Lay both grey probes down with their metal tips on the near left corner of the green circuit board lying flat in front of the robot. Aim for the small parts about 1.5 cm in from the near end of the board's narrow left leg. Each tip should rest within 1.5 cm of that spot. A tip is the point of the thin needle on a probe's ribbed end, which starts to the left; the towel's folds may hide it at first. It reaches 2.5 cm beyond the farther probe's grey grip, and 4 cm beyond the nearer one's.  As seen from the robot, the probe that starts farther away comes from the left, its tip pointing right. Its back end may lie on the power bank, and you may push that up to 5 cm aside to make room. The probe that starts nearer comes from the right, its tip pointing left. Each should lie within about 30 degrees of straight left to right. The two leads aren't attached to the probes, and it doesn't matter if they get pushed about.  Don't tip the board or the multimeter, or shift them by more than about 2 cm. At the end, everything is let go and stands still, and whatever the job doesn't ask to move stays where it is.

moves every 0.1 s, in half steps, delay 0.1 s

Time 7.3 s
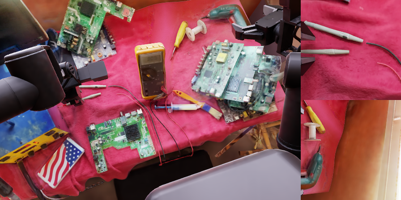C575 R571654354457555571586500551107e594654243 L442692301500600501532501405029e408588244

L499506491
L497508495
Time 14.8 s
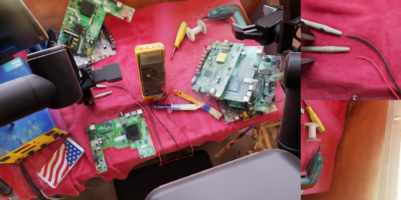C575 R571654354457555571586500551107e594654243 L451695301500600501531501405029e413592249

L500508500
L500510500
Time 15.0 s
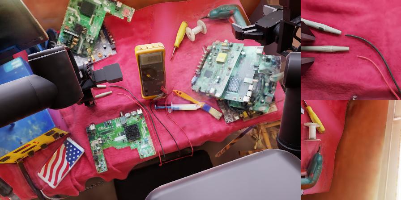C575 R571654354457555571586500551107e594654243 L451696301500600501531501405029e413593249

L500510500
L501508498
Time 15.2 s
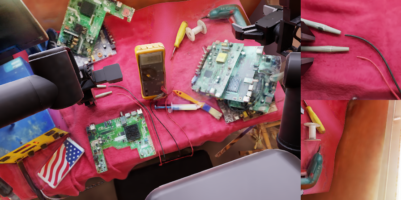C575 R571654354457555571586500551107e594654243 L451696301500600501531501405029e413593249

L500500500
hold
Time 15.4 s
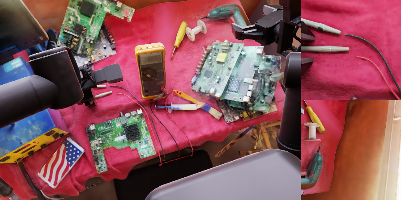C575 R571654354457555571586500551107e594654243 L451696301500600501531501405029e413593249

L500498500
hold
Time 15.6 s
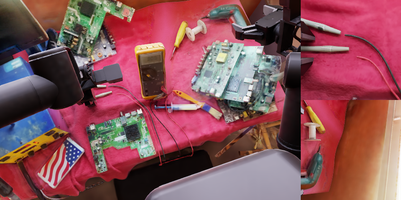C575 R571654354457555571586500551107e594654243 L451696301500600501531501405029e413593249

L500500500500500500471
L500500500500500500471
